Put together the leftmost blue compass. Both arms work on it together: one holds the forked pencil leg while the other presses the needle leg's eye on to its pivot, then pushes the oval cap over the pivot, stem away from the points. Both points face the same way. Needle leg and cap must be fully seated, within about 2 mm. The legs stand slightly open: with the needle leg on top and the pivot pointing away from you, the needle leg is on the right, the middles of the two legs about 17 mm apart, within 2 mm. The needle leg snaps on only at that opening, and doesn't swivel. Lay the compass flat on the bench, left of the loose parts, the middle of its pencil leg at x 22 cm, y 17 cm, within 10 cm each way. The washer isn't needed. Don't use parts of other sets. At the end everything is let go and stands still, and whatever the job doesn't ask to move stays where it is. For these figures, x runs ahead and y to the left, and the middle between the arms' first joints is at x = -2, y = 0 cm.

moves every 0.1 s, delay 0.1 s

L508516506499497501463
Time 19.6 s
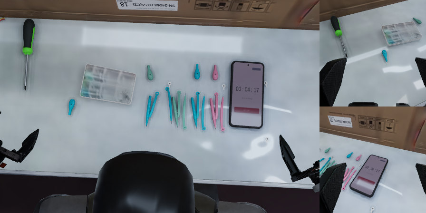C580 R566680272467525591594502533083e551684203 L430684275535558574591498459082e428680211

L515531512498494501463
L524549519495492503476
L527557522492491505494
L529562522491490505500
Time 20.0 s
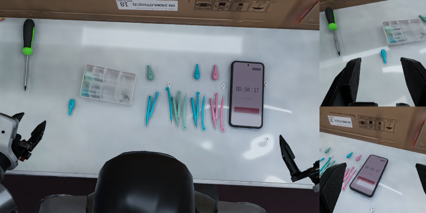C580 R566680272467525591594502533083e551684203 L435695279529561574594496466046e434685212

L529562520491490505500
L522551514492493504500
L515540510494496503500e512507503
L507521506498499503500
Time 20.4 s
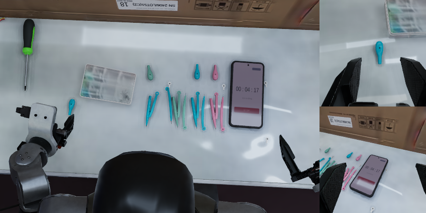C580 R566680272467525591594502533083e551684203 L443716285517570569598497478045e442691214

L506508504
L505500502
L503499501
L503498501
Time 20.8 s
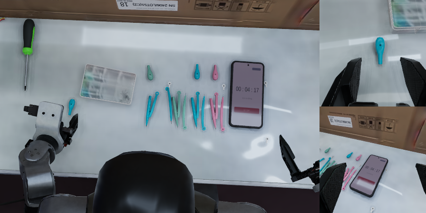C580 R566680272467525591594502533083e551684203 L444720286515571568598499480045e443692214

L503498501
L502498501
L502498501
hold
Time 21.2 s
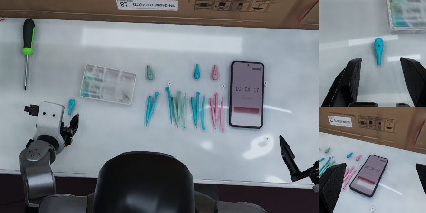C580 R566680272467525591594502533083e551684203 L445720286515571569598499479045e443692214

hold
hold
hold
L500502500500500500472
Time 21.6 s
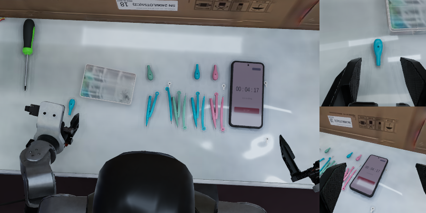C580 R566680272467525591594502533083e551684203 L445719286515571569598500479045e443692214

L499503501500500500472
L499504501500500500484
L499505501
L499504501
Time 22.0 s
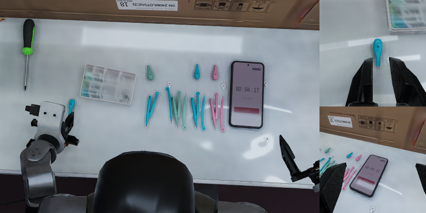C580 R566680272467525591594502533083e551684203 L445720286516571569598499478018e443692214

L499505500
L499505500
L499506500
L498506501
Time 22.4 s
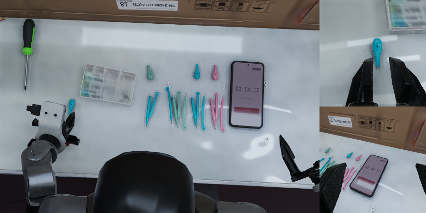C580 R566680272467525591594502533083e551684203 L445721286516570569598499478018e443692214

L498504500
L498504500
L499504500
L498506500
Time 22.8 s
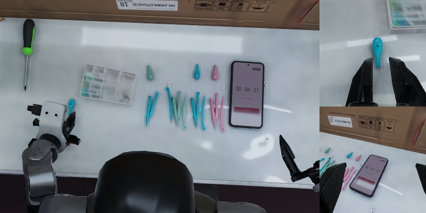C580 R566680272467525591594502533083e551684203 L445722287516570569598499478018e444692213

L498506500
L498505500
L499505500
L498505499
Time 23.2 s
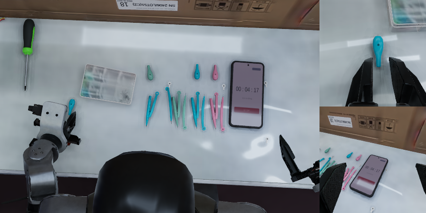C580 R566680272467525591594502533083e551684203 L445724287516570569598499478018e444692213

L498506499
L498505499
L499504500
L499504500
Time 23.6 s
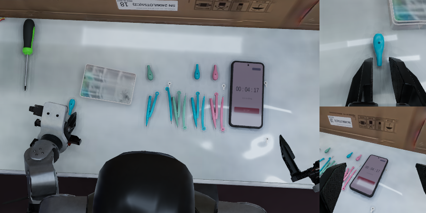C580 R566680272467525591594502533083e551684203 L445725287516570569598499478018e444692213

L499503499
L499502499
L498502499
L498502499
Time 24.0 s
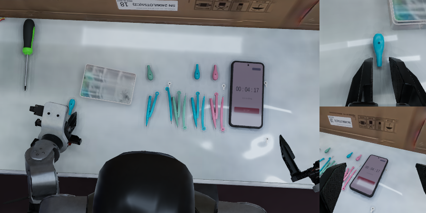C580 R566680272467525591594502533083e551684203 L445725287516570569598499478018e445692213

L498502499
L499502499
L499502499
L499502499
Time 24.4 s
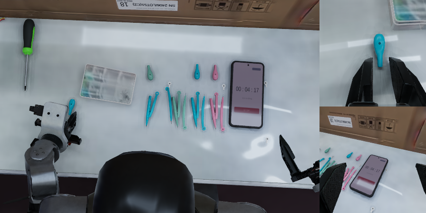C580 R566680272467525591594502533083e551684203 L445725287516570570598499478017e445692213

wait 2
L500502498
L500502499
hold
L500494499
L500487499
L500486500500510500518
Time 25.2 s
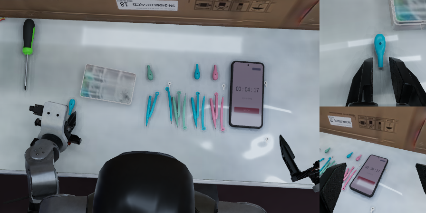C580 R566680272467525591594502533083e551684203 L445725287515571569598499479017e444692213

L500488502502520500518
L501490504503536500510
L502492503502545499500
L501492503498553502500
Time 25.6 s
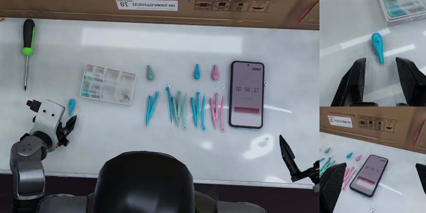C580 R566680272467525591594502533083e551684203 L444724285532573560588499453035e435687216

L503491504494555505500
L503493501493557510500
L502496497493557512500
L501498495496557514500
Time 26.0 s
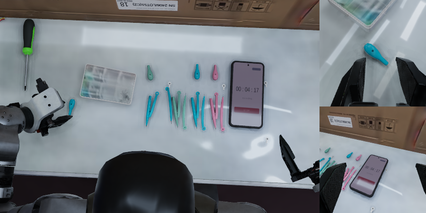C580 R566680272467525591594502533083e551684203 L444721287555580524541499409035e422678230

L499498495497558516500
L498498494501558517500e500483542
L495498495503559517500e502480539
L495498493505559514500
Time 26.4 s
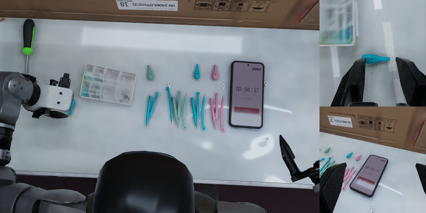C580 R566680272467525591594502533083e551684203 L444720287543590488474499403035e422673247

L497499495506559511500
L496500495505558506500
L496500497503558503500
L497501497500554500500
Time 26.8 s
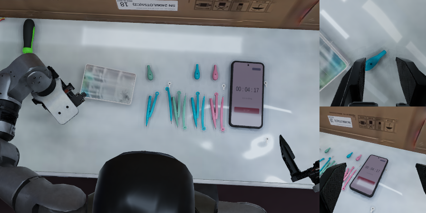C580 R566680272467525591594502533083e551684203 L443720286517595473418498443035e425668258

L497501497500550499500
L496500498500542499500
L496499501501536499500
L496497503501528499500
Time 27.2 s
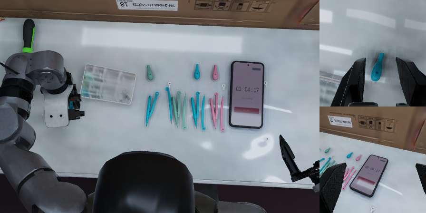C580 R566680272467525591594502533083e551684203 L443721285499594466400498495035e432665268

L498496504502522499500
L496497504501514499500e506472514
L493499500499507501500e505483508
L494499498
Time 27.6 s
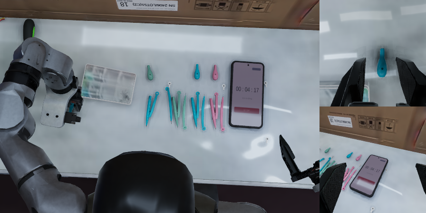C580 R566680272467525591594502533083e551684203 L443721287493595469402498518035e435659272

L501496502
L501494505
L502494505
L502495504
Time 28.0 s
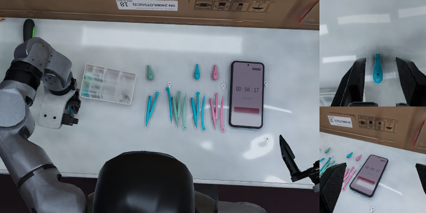C580 R566680272467525591594502533083e551684203 L442722286492594468402498519035e435658272

L501497502
L501498501
hold
hold
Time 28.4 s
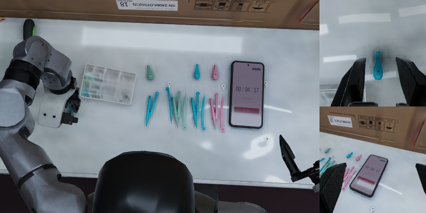C580 R566680272467525591594502533083e551684203 L442721286492595468402498520035e435658272

hold
hold
hold
L500501501500500500482
L500503501500500500482
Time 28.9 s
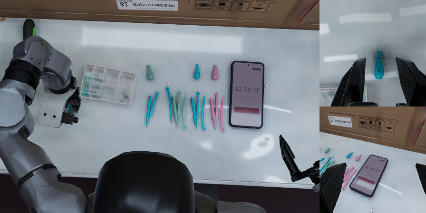C580 R566680272467525591594502533083e551684203 L443721286493595469402499519031e435658272

L500505501500500500490
L500506498
L500504498
L500504498e502495503
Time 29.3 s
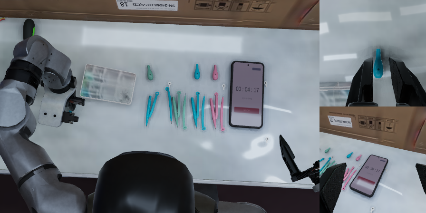C580 R566680272467525591594502533083e551684203 L442722287493595469402499519017e436658273

L501505498e503494503
L499506498
L498507497
L499505498
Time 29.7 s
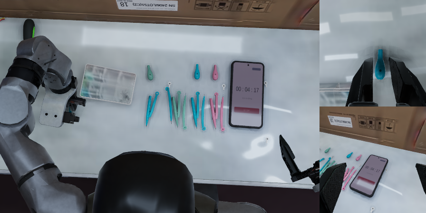C580 R566680272467525591594502533083e551684203 L443723287494595469402500518017e436657273

L500505499
L499506498
L499506498e504496503
L500506499e504495503
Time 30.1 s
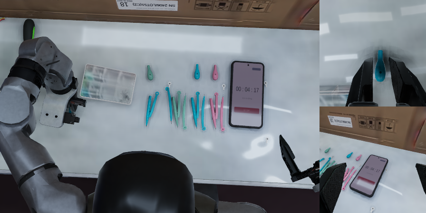C580 R566680272467525591594502533083e551684203 L443724287494595469402500519017e437657274

L498506498
L499507496
L500505498
L499504498
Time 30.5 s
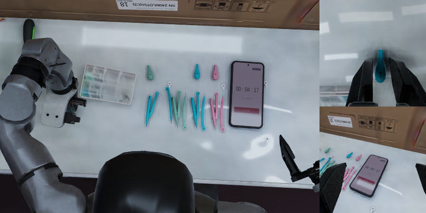C580 R566680272467525591594502533083e551684203 L443725287494595469402500518017e437656274

L499503498
L499502498
L499502498
L499502497
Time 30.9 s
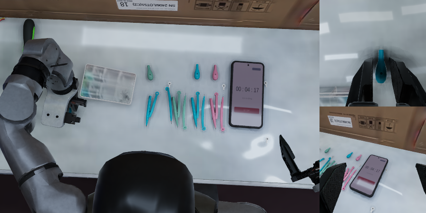C580 R566680272467525591594502533083e551684203 L443725287494595469402500519017e438656274

L499502498
hold
L499501499
hold
L499501499500500501483
L500501499499500500483
L499501499500500501494
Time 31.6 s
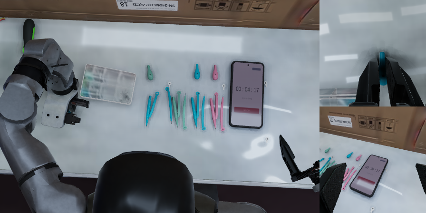C580 R566680272467525591594502533083e551684203 L443725287493595469402500519007e438657274

L499501499500500500494
L500501499500500500494
L505494498
L512486497
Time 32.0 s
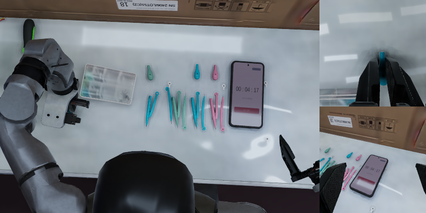C580 R566680272467525591594502533083e551684203 L443725287492595469402499519007e437656274

L530482493500482499494
L545482492500465498494
L556487486499451497494
L559491484498447497494
